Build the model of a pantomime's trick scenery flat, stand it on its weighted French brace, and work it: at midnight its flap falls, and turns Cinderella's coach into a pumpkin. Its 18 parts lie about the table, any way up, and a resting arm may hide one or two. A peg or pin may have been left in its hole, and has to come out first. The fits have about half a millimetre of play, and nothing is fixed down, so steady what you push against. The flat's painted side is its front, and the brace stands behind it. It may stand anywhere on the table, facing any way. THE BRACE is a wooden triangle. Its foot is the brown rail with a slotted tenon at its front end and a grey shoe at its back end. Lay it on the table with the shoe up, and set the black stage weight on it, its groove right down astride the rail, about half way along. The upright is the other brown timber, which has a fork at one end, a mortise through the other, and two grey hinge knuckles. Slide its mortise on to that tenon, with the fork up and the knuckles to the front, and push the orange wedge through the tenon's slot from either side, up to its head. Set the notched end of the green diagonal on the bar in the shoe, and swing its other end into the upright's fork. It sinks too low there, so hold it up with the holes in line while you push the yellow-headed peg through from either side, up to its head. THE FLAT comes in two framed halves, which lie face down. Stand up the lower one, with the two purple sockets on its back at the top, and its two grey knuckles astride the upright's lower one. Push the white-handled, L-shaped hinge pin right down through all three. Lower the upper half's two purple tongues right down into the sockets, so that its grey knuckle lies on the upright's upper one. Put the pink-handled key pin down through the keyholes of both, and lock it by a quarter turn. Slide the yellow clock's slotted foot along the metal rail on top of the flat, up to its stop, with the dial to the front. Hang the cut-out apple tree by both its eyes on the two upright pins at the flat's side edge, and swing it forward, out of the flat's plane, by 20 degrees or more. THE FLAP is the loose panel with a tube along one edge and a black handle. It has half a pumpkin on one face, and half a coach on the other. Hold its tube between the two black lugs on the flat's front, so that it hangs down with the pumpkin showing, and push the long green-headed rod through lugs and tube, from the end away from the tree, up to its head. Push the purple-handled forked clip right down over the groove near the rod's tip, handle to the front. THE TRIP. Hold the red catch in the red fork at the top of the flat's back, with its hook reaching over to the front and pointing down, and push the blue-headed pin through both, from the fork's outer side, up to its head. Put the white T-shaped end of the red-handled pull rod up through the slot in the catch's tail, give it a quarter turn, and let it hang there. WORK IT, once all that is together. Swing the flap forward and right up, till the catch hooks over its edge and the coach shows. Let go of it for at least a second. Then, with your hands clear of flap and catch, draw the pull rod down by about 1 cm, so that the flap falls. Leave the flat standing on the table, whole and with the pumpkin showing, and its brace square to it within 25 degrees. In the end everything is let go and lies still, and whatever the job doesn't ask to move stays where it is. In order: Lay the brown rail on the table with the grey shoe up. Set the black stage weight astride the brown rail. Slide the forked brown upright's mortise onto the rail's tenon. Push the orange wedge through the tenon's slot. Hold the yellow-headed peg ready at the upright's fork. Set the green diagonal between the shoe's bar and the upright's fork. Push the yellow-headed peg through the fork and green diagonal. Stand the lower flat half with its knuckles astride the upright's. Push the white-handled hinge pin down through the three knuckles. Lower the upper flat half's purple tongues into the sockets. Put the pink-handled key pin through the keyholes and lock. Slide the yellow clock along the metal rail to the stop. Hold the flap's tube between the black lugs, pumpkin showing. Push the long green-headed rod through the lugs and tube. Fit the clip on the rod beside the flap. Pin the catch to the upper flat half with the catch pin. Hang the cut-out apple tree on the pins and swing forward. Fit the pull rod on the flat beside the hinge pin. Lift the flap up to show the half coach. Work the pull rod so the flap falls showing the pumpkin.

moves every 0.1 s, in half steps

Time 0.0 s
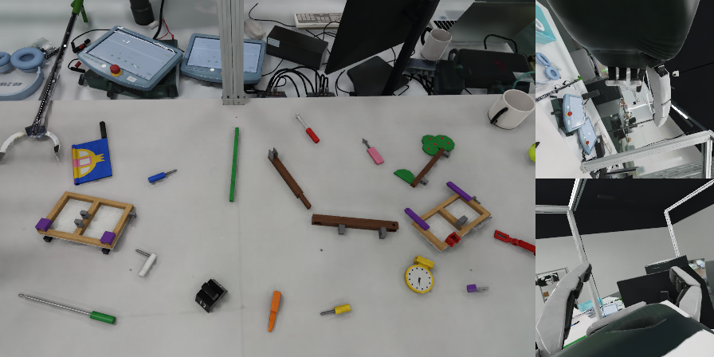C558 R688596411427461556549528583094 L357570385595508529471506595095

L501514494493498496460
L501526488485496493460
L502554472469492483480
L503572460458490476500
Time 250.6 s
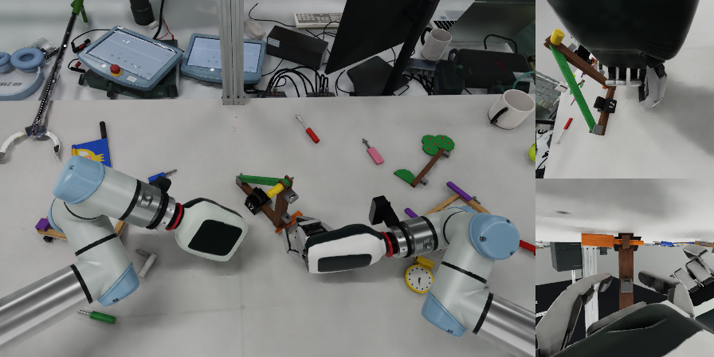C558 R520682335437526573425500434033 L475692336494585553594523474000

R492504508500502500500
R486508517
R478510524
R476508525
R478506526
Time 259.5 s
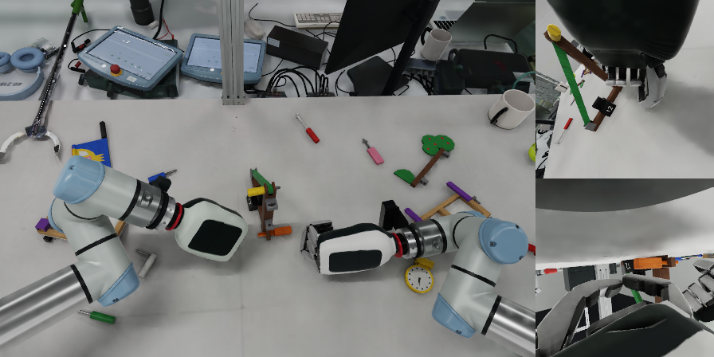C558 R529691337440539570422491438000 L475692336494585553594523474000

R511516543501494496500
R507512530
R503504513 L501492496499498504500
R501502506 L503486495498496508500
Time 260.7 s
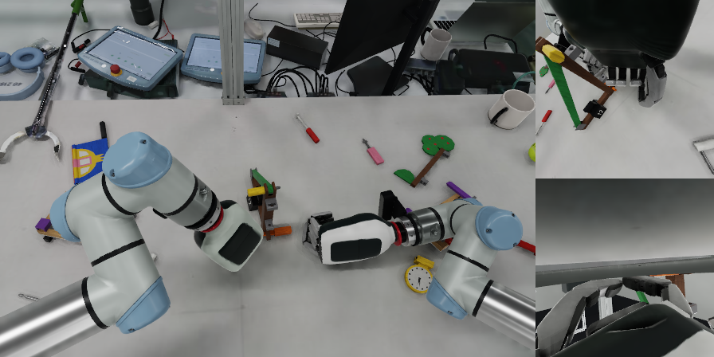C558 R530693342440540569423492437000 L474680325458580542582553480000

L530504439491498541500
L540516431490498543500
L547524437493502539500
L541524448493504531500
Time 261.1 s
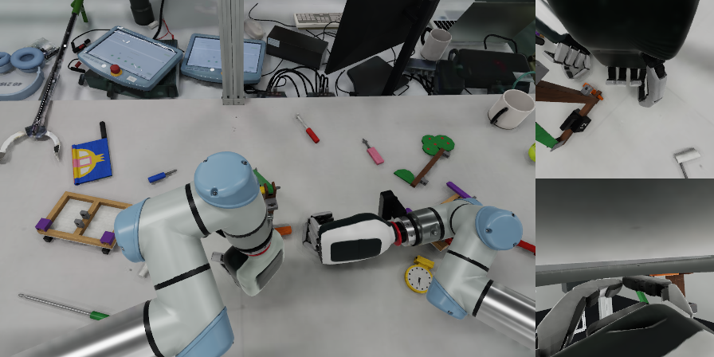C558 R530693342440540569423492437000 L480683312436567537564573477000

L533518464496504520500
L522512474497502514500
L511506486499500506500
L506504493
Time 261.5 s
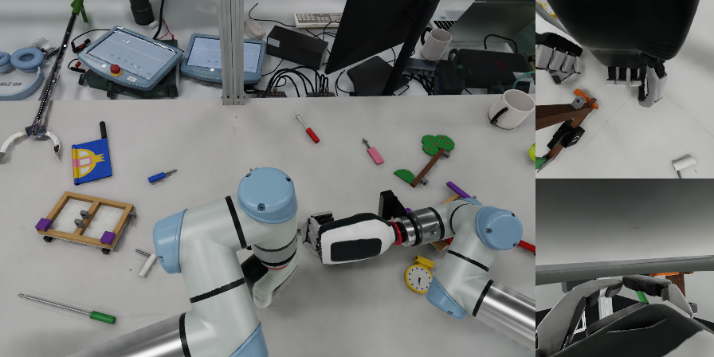C558 R530693342440540569423492437000 L484684308431563537558578475000

L503502497
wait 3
R490500498
R480500496
R471500493
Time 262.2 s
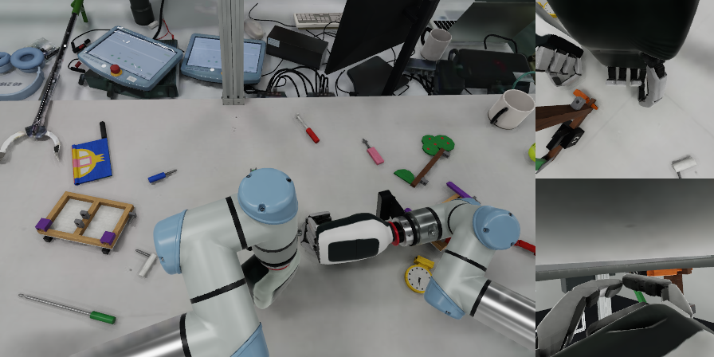C558 R529693341440540569423492437000 L484685308431563537558578474000

R467500491
R473500492
R481500494
R489500495
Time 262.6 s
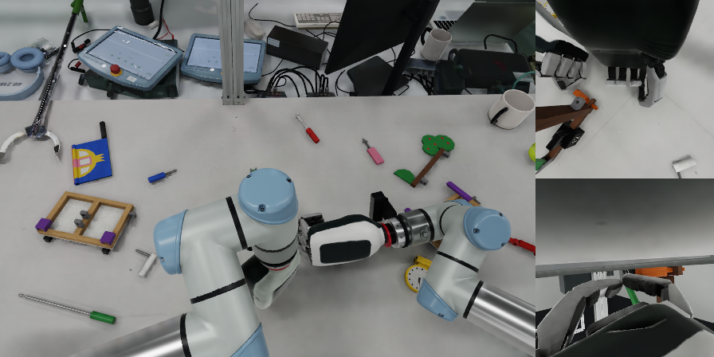C558 R524692340440540569423492437000 L484685308432563537558578474000

R491500496
R491502496
R490502498
R488502497
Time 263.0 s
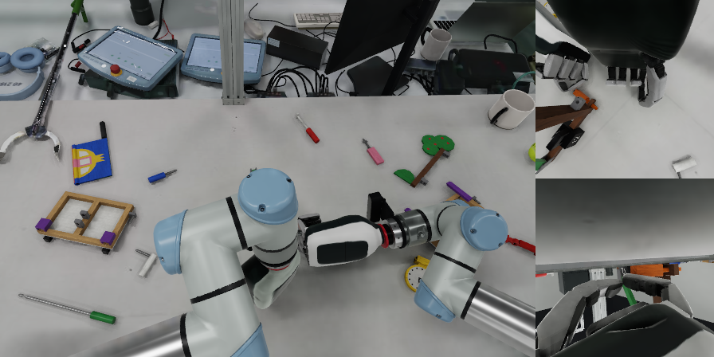C558 R523692340439540569423492437000 L484685308432563537558578474000

R490502498
R491502496
R491502496
R493502496
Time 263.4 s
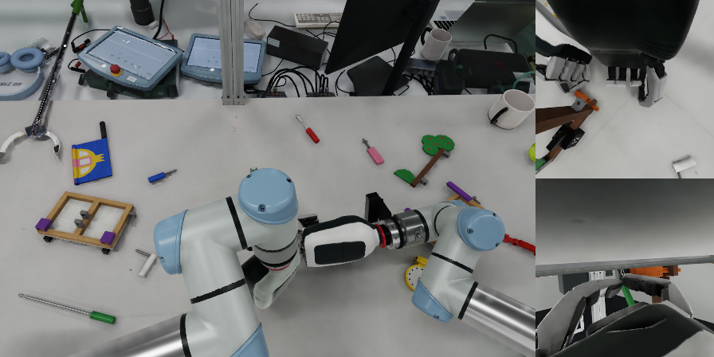C558 R522692340440540569423492437000 L484685308432563537558578474000

R497500497
hold
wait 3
R516502504 L483500504498504502530
R529502507 L468502507493508505530
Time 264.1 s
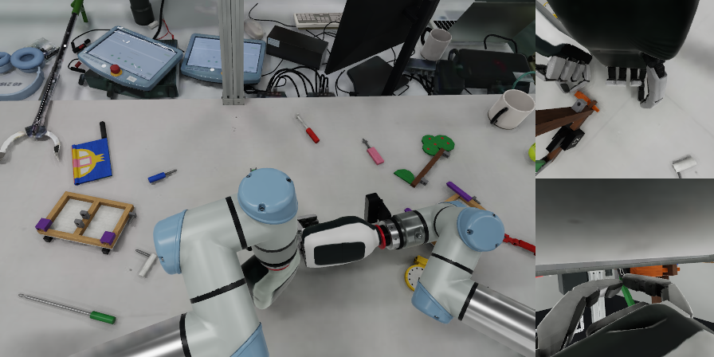C558 R522692340439540569423492437000 L483685308432563537557578473014

R542502512 L432502511484514507518
R548502513 L411504515478516507506
R539502511 L386504513472518506500
R527502508 L381502510469520503500
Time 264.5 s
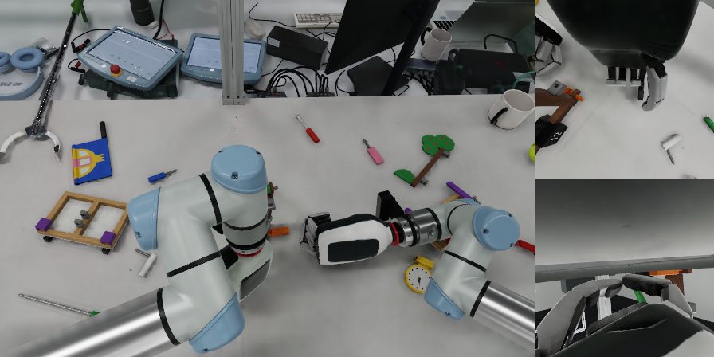C558 R529693341439540569423492437000 L468685310433566535550574456022

R511500505 L369496501460518495500
R507500504 L364492494455516490500
R504500501 L367480490451506472500
L376472488452498458500
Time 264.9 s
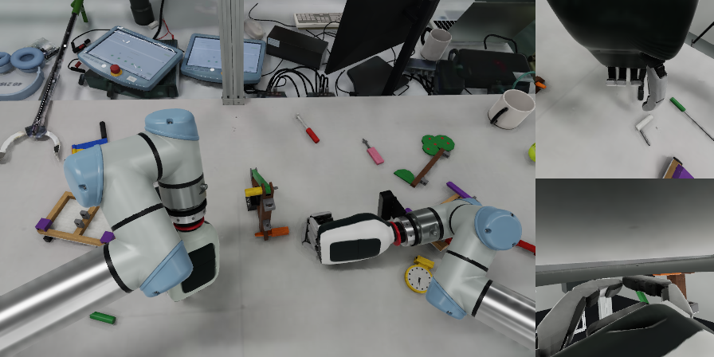C558 R530693342439540569423492437000 L444683308444580519552552433022

L406458507464482441500
L433452526478472434500
L454448567499462432500
L458450593513458435500
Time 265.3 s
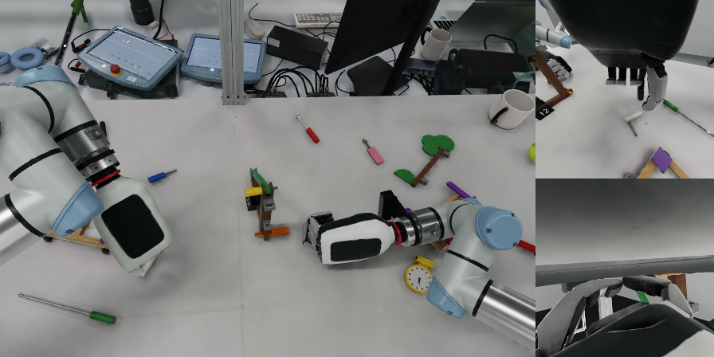C558 R530693342440540569423492437000 L433676313475597502575520437022

L458464595519462451500
L461482573519472470500
L451490579524470477500
L426500590528468476500
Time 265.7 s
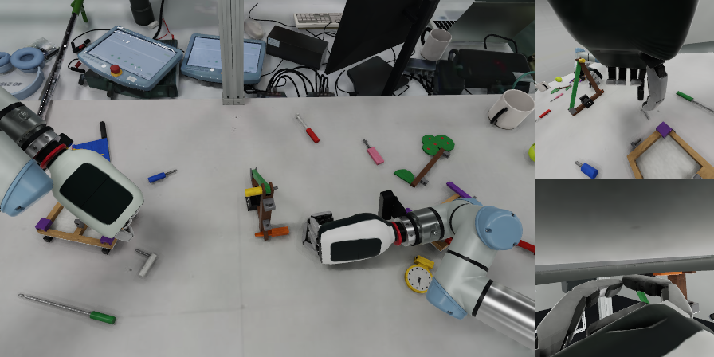C558 R530693342439540569423492437000 L425671330501599513591505459022

L399514594532464477500
L393530566528472484500
L395536546523476489500
L412534525518484494500
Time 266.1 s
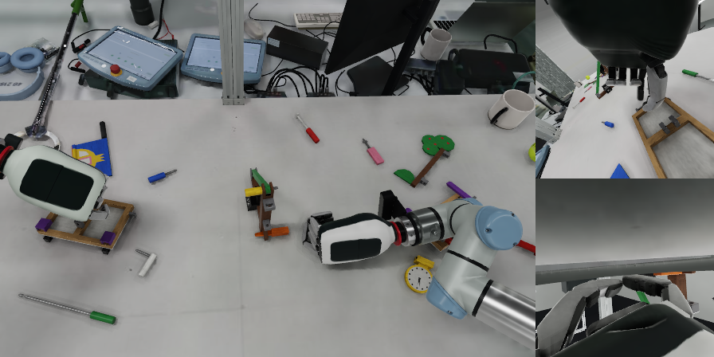C558 R530693342440540569423492437000 L407676342507595531597500476022

L426530518513486497500
L449520509508490500500
L462514506506494499500
L479506501
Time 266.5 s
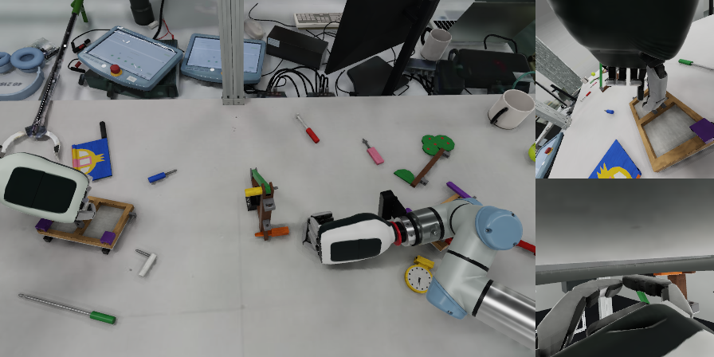C558 R530693342440540569423492437000 L399680344507593536598500481022

L489500502
L494498501
L496498501
L496500501
L496500499
L496500499
hold
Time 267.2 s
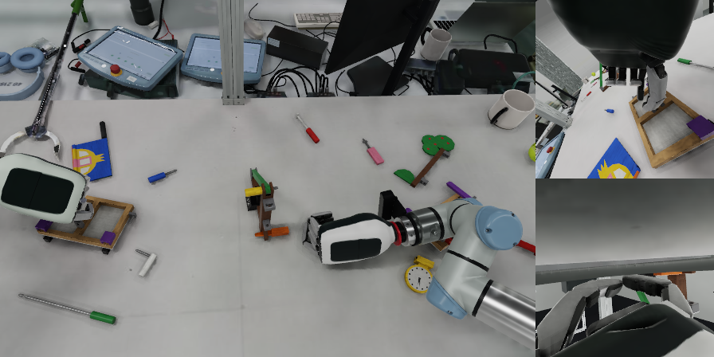C558 R530693342440540569423492437000 L398680344507593537598500481022

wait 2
L499512504
L500522508498500500500
L503534513
L508536512
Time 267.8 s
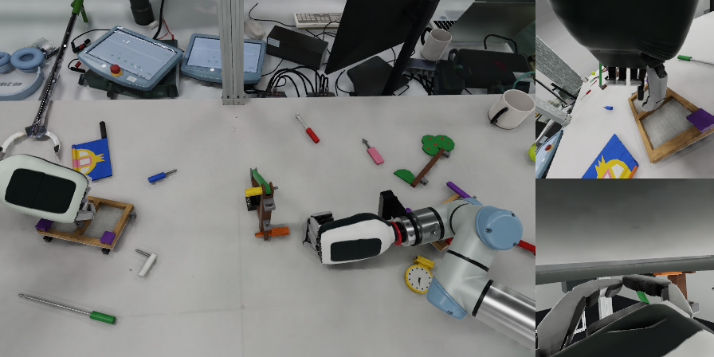C558 R530693342439540569423492437000 L397684346507593536598500482023

L506538512
L506538510498500500500
L506530508
L507522506
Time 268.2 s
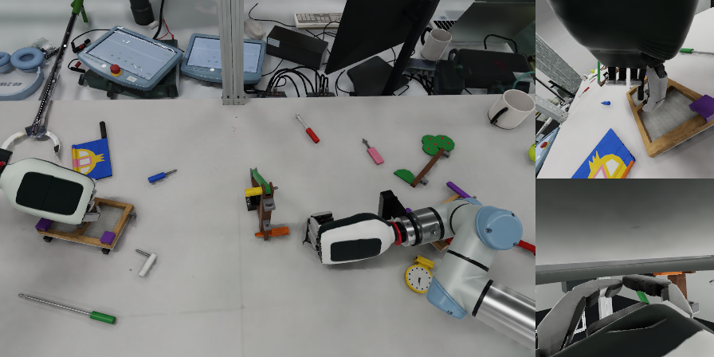C558 R530693342439540569423492437000 L397690347506593535598500482023

L505514505
L505514503
L506508501
L506504499
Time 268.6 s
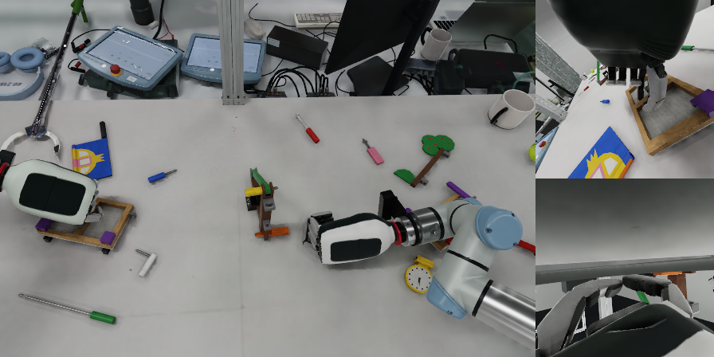C558 R530693342439540569423492437000 L397692348506593535598500482023

L504502501
L504502501
hold
L504502499500500500495
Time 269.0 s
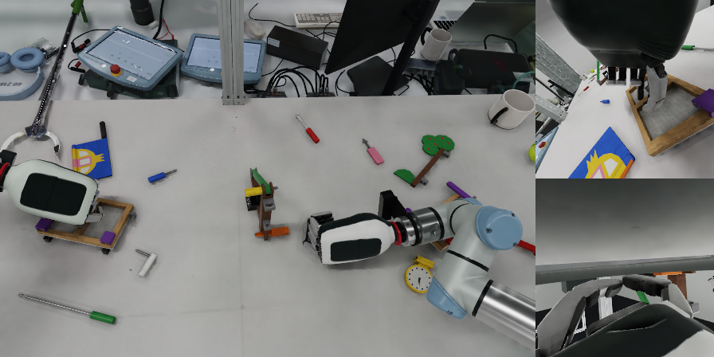C558 R530693342439540569423492437000 L398692348507593535598500482023

L504504501500500500495
L504506501500500500488
L502506502500500500488
L502504500500500500486
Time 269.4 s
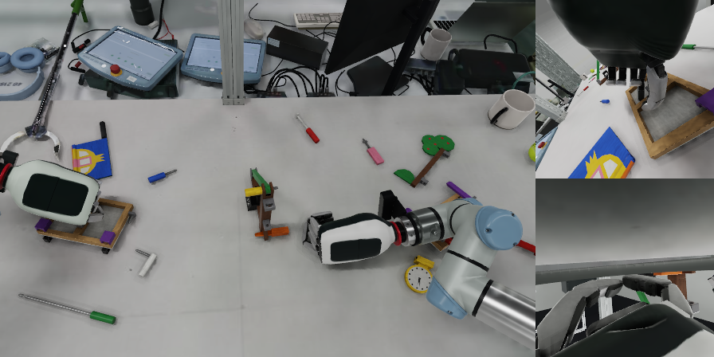C558 R530693342439540569423492437000 L399693348507593535598500482014

L500502500500500500490
L498502498500500500491
L498502498500500500491
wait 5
R501482506498500500532 L498484498
R504466511498500500532 L498466498
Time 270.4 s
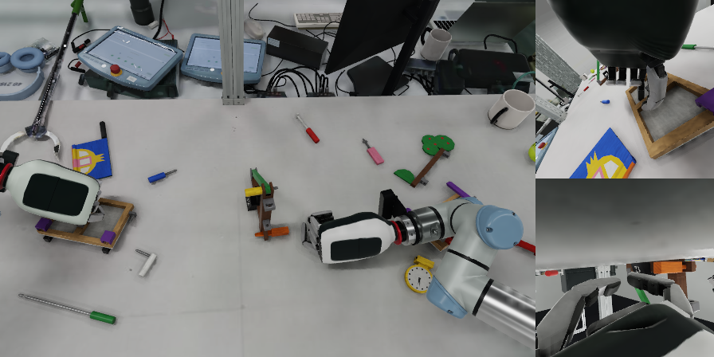C558 R530691342439540569423492437016 L399691348507593536598500481013

R505428522498500502519 L500442500
R508404527500500502506 L501432504500498500491
R505370532497500503500 L522438513500490492491
R503358531495502503500 L541452520499482485491
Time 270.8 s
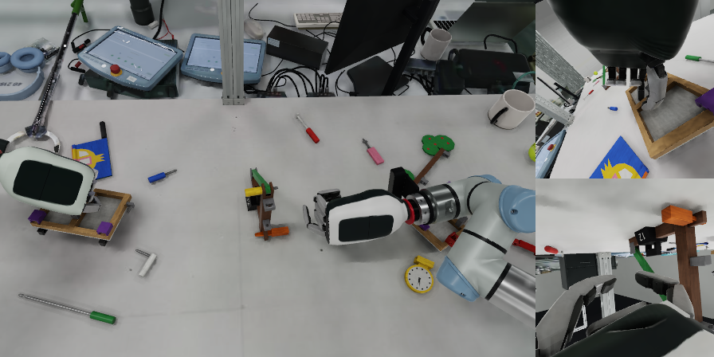C558 R531675346439540568423490437026 L400681349507593536599499483013

R489360528493504505500 L572458535498468473491
R478372524493506505500 L593454542497460467491
R452392522488508508500 L603444552495450458491
R433400524485508511500 L600434556494448455491
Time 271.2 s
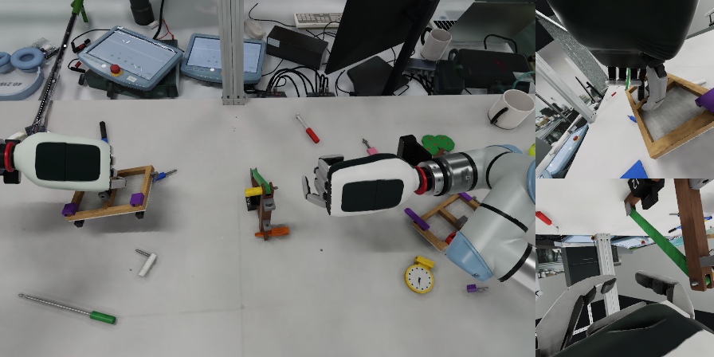C558 R526649351440542568421483441026 L418671358519591537596475511013

R408420524480510514500 L587422559491444449491
R396430525480512516500 L575416560490444446491
R376442523476514517500 L550416559490446446491
R364446522473516519500 L537418556491450449491
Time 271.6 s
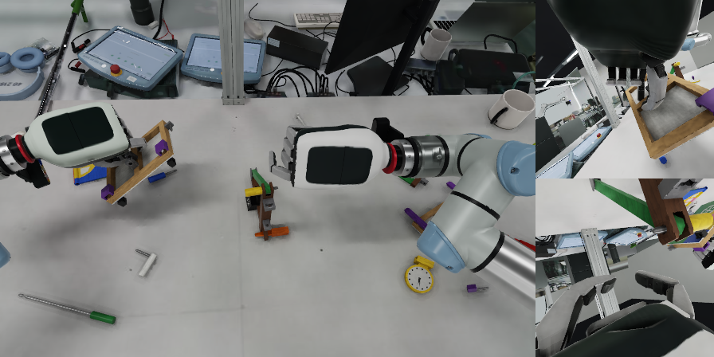C558 R507637356441545567419467451026 L431656369535584542573448544013

R354452518471516518500 L515430542494458455491
R351456515471518518500 L507440534494464462491
R352460509469518518500 L497460522496476474491
R353462507469520518500 L496470516498482481491
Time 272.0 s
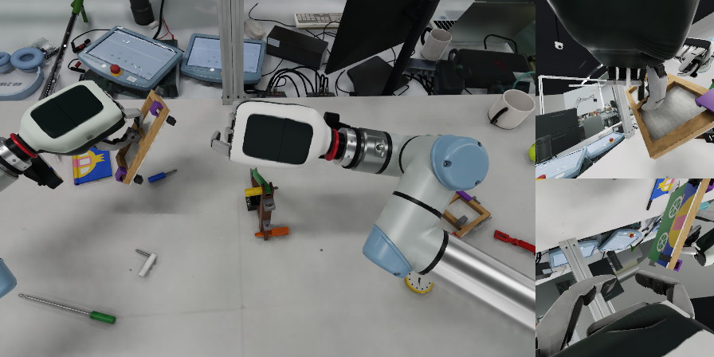C558 R480628359443551564419450468026 L433646375544577547549436559013

R366470502472518516500 L494486507500492490491
R377474499477516513500 L497492503499494494491
R402482496479512510500
R417484494482512508500
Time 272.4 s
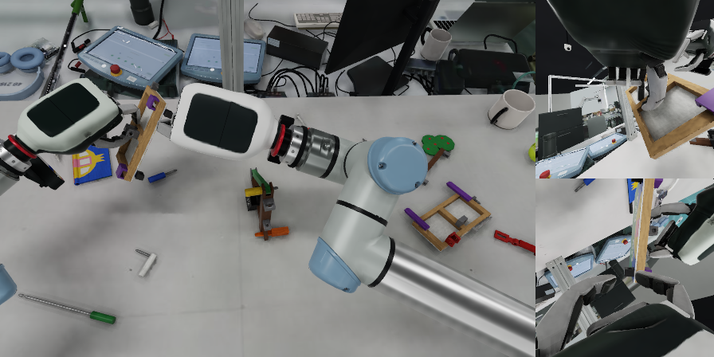C558 R459624359445556562421440484026 L432645375545575549545434561013

R446492494488508506500
R460494495493506505500
R482500498
R490500498
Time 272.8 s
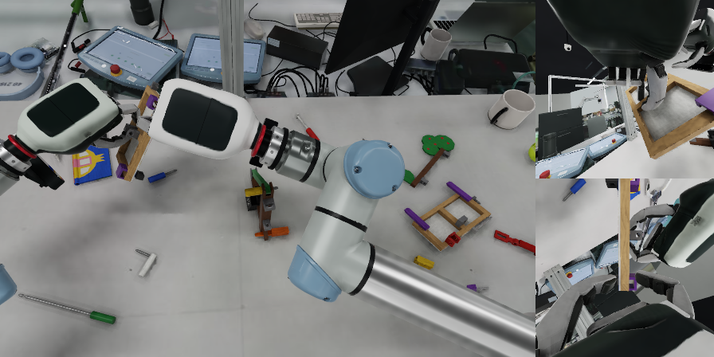C558 R453623359446557561422438489026 L432645375545575549545434561013

hold
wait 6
R492508508
R486518517498500502500
R480524526
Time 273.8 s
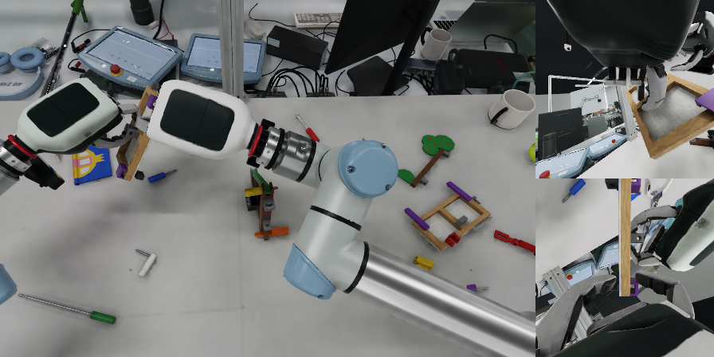C558 R451625360445558561423438490026 L432645375545575549545434561013

R480524526
R480522526
R480518524
R485512519
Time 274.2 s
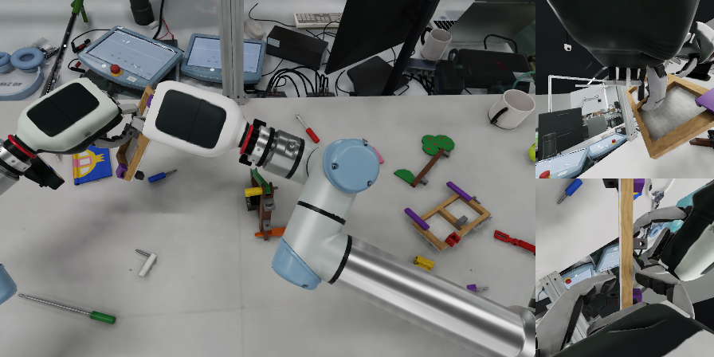C558 R448630364445558560423437490026 L432645375545575549545434561013

R491506514
R498502508
R499500504
hold
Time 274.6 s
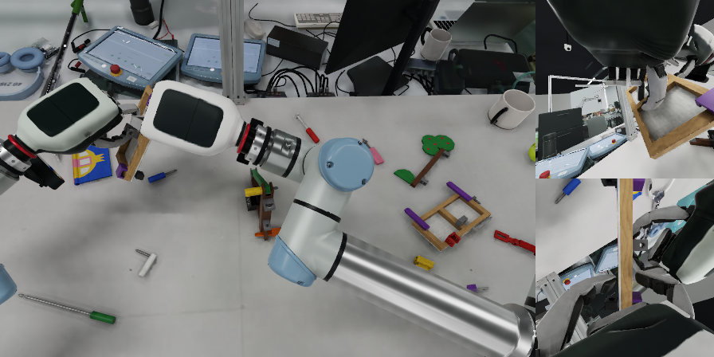C558 R447630365445558560423437490026 L432645375545575549545434561013

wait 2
R499498504500498500494
R499500506500498500494
R495500505500500500488
R495500503500500500489
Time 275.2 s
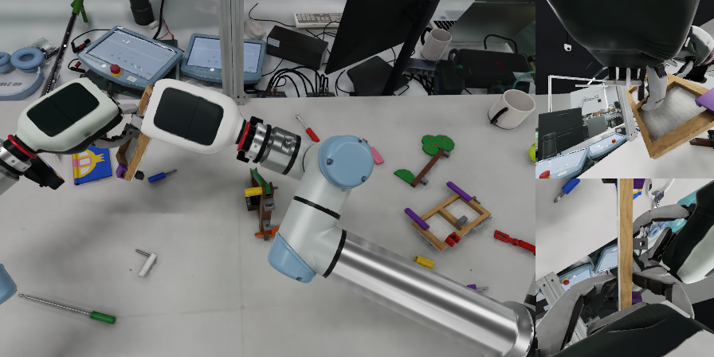C558 R447630366445558560423437490020 L432645375545575549545434561013

R496500501500500500484
R498502498500500500487
R498502498500500500488
R498502498500500500488
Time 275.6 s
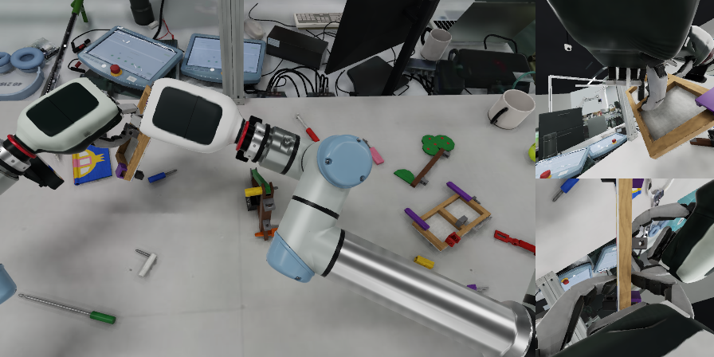C558 R446630366445558560423437490017 L432645375545575549544434561013

hold
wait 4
L500500500500502500514
L500500500500502500507
hold
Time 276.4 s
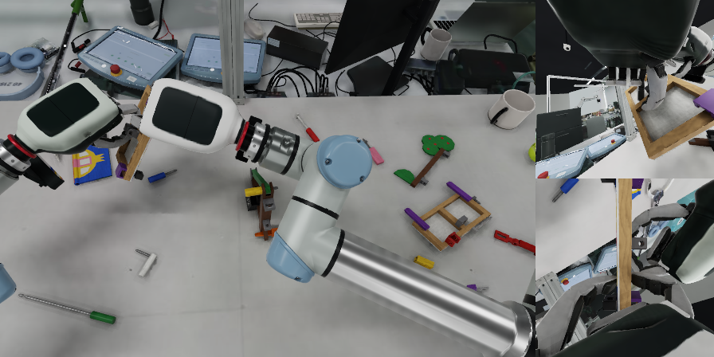C558 R446630366445558560423437490017 L432645375545575548545434560014

hold
hold
hold
L496498499500498500515
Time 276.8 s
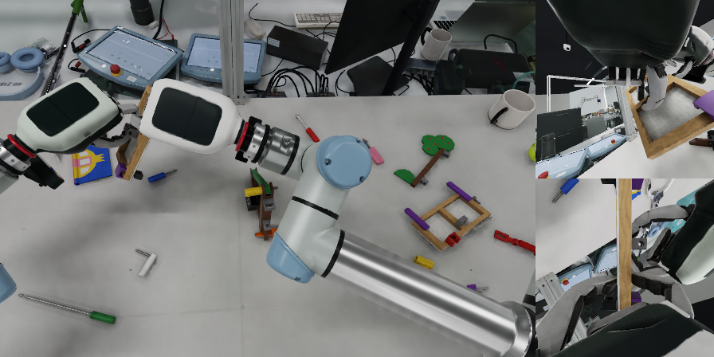C558 R446630366445558560423437490017 L432644375545575548545434560016

L493496494500498500515
L495498495500500500509
L497504493
L501504496
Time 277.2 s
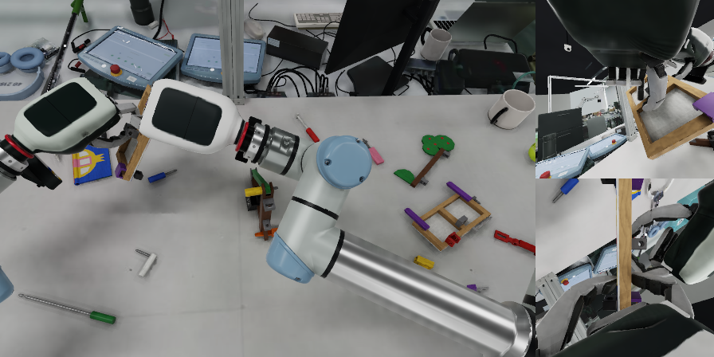C558 R446630366445558560423437490017 L432644375545575549545434560022

hold
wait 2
L494490492
L487480485
L478466479
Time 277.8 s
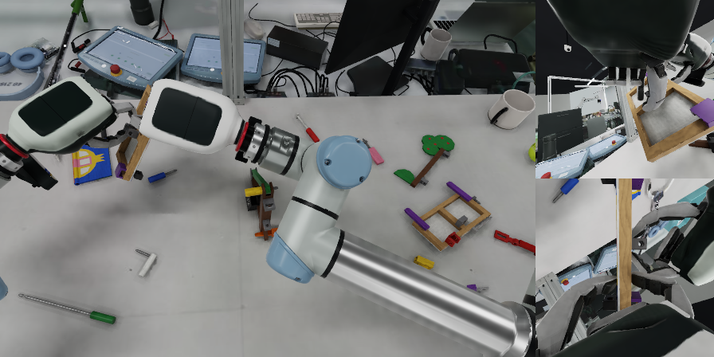C558 R446630366445558560423437490017 L430642373545575548545434560022

L475462474
L478466479
L484476482
L490488491
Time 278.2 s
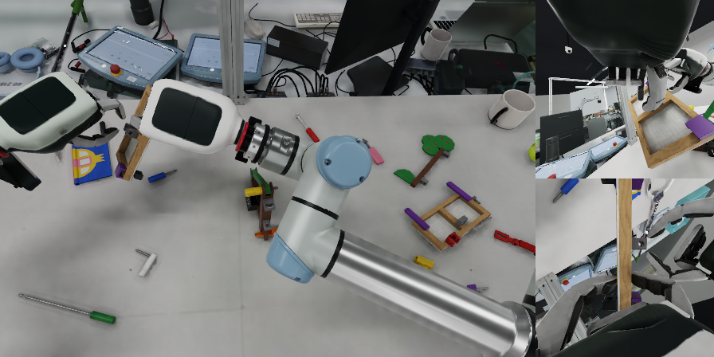C558 R446630366445558560423437490017 L427636369545575548545434560022

L495496497
hold
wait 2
R501494504498500500490 L487510501505498507500
R503486507496502501490 L475520502507498514500
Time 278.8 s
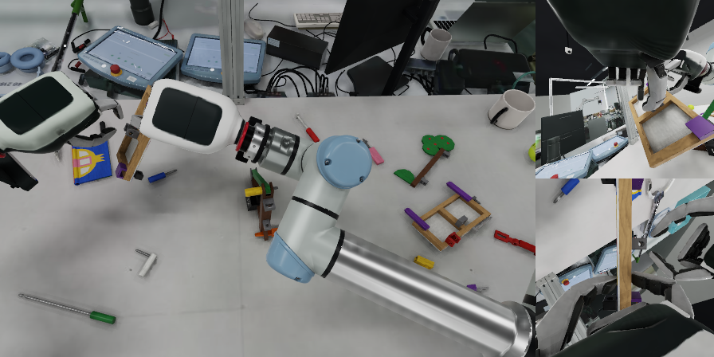C558 R446630366445558560423437490017 L425636369543575550546434560022

R506474512491502504490 L450538503513498523500
R503462513490502506490 L440548503516500530500
R507442522486504509490 L411564502524500540500
R510426527481506512490 L399570502528500547500
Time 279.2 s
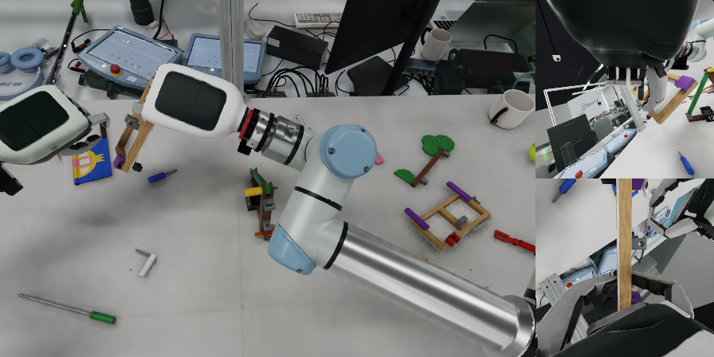C558 R448624369444561556425434497017 L413646370527576559559439552022

R516410530476506515490 L387582493533502553500
R518410529474506515490 L389586485535504555500
R526392531467506519490 L403598459536510551500
R533378534460508524490 L422606439536512547500
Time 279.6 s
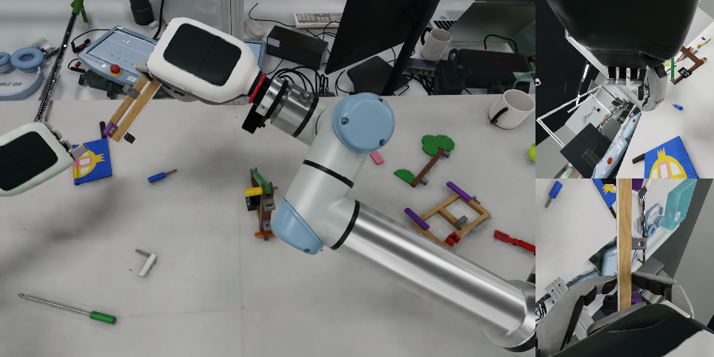C558 R452608375440565547432428513017 L394662366505566575579452537023

R551376536446512531490 L478582409532518530500
R564390535438516531490 L525554391527524514500
R581446524426522526490 L582500393518526494500
R588494518424526520490 L605466409512526484500
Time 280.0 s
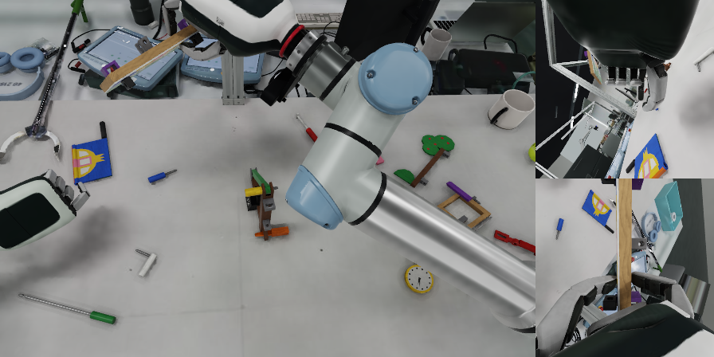C558 R465593381433569526448431550017 L400669348513554583586453517023

R596546503424528511490 L626438426503522478500
R600570500426528508490 L628434433499522477500
R607580491429530504490 L633436438493522476500
R611576488432532503490 L633440440492522473500
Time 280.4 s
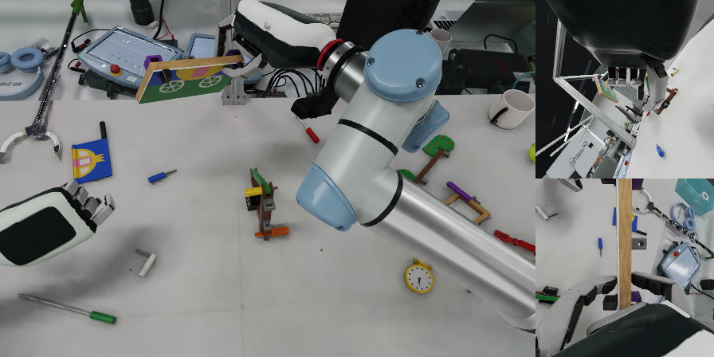C558 R483606380432573505464462585017 L423657336532552580580441506023

R619562484434536503490 L638450441481522473500
R623556483436538504490 L641460440473522473500
R627544484439542505490 L636492445454520477500
R631540483443544506490 L629518447441520478500
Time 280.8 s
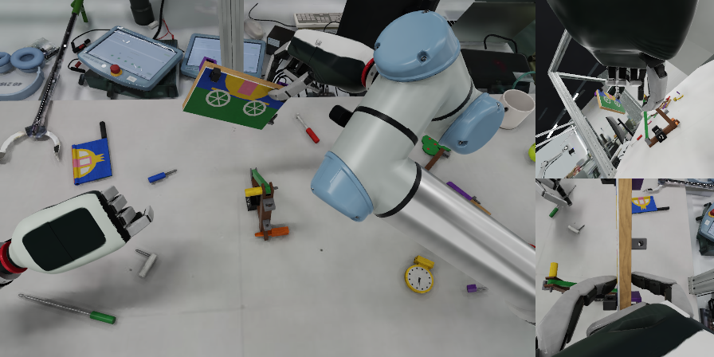C558 R506616377430571492488500599017 L448652325550560562571430510023

R632534481447548506490 L604546456426516483500
R634536479452550505490 L582558463421512488500
R634536477456552502490 L558562470413506493500
R635538473461552499490 L551552475414502491500
